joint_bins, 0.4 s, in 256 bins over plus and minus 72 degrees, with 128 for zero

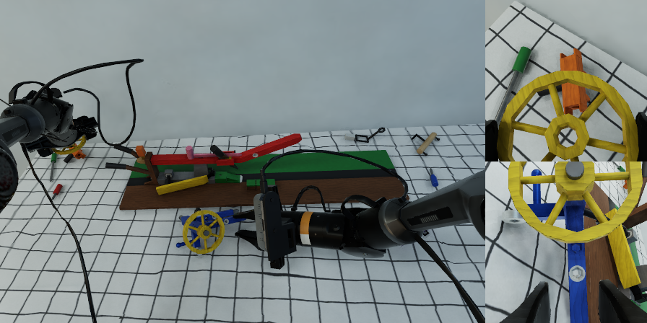R joints 34 115 -49 -45 -48 -34, 320 55 64, 35 86 -37, 65 6 76, 28. L joints 12 125 -99 30 32 -46, 552 465 94, 53 40 -75, 59 -81 -1, 75. Camera -9 26 550, 72 3 -70, 0 -100 -5

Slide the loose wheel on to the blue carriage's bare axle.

131 132 121 130 131 129 75 128 128 128 128 128 128 167
